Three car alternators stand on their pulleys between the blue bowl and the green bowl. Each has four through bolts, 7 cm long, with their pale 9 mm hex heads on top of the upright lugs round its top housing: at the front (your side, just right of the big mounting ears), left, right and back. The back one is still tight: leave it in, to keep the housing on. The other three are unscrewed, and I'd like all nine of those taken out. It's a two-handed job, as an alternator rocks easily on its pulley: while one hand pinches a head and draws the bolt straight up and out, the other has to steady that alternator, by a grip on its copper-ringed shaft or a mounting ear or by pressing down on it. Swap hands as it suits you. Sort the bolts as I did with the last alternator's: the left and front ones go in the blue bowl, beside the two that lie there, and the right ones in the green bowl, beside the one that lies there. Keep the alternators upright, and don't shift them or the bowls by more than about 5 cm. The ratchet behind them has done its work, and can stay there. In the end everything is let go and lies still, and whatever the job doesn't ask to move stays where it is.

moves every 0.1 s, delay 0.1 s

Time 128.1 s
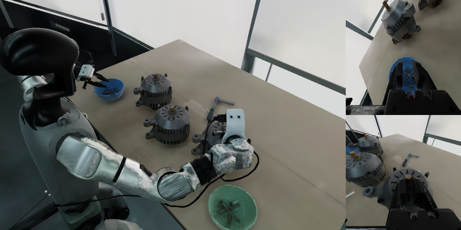C543 R542635382499538593600500501013e499620322 L434646453586551503472552419019e384601418

R500500500500500500519 L527490466488508505500
R500493500500500500516 L527490465488508505500
R499487501 L527490466489508505500
R494477503500498500500 L528490466490508505500
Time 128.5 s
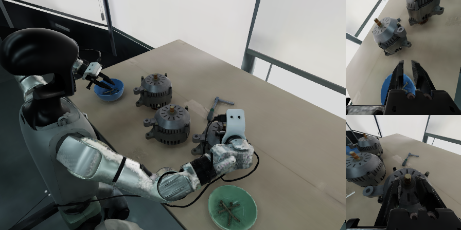C543 R542635382499538592600501500031e500620322 L442642442582556489462539416017e384594416

R490470505501496499500 L528490466490508505500
R482470508501495500500 L528490466491507505500
R476473510501494500500 L528490466491507504500
R471478512501493500500 L528490466491507504500
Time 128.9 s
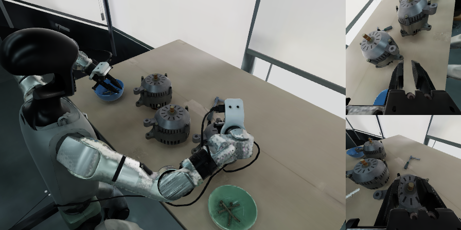C543 R538627383496539592600501504031e500617321 L451639431577559476454527416017e384593416

R471483512502493500500 L528491466492507504500
R469489513502493500500 L527491466493507504500
R469492513502493500500 L526492466493506504500
R468495514501492500500 L526493467494506504500
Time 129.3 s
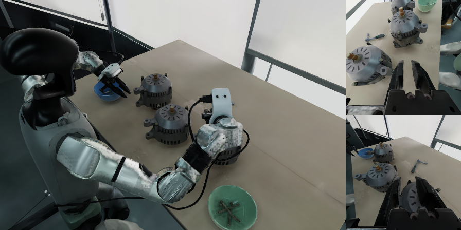C543 R528623387489539591599500512031e500618320 L461636420573559465447516417017e387598420

R468497514501492500500 L526494467494505504500
R468501514501491500500 L526495468495505504500
R467505514501491501500 L525495469496504504500
R469507513501490501500 L525497469496504503500e535520511
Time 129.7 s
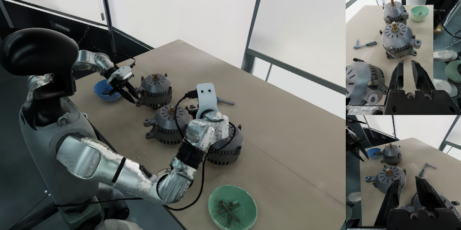C543 R518622392480539590598500521031e499620321 L470633409568558456441507419017e395605425

R470508513501490500500 L524500469496504503500e537518509
R480506509501493500500 L516498480499503501500
R483506508501494500500 L515496485501502500500
R486507507501494500500 L515499485500501500500
